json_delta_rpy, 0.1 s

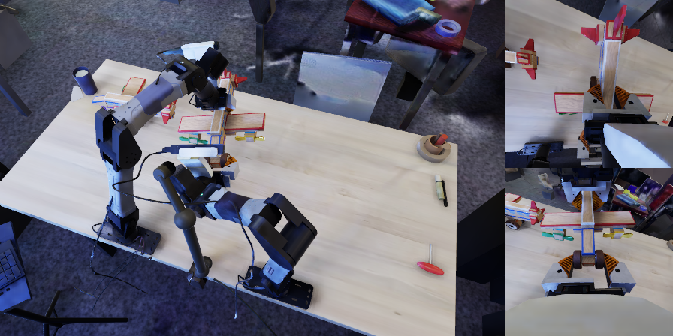R 261 38 162, 91 10 -39, 20 -96 21, 75. L 428 83 214, 42 -11 -90, 20 -96 21, 31. Camera -246 -248 1037, 51 17 -85, 32 -95 0

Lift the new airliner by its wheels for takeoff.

{"right": {"position": {"x": 5.0, "y": 1.5, "z": 0.8}, "rotation": {"roll": 0.9, "pitch": -0.4, "yaw": -0.3}, "grip": 0.36}, "left": {"position": {"x": 1.4, "y": 0.5, "z": -0.8}, "rotation": {"roll": 0.2, "pitch": -0.1, "yaw": 0.0}, "grip": 0.00}}
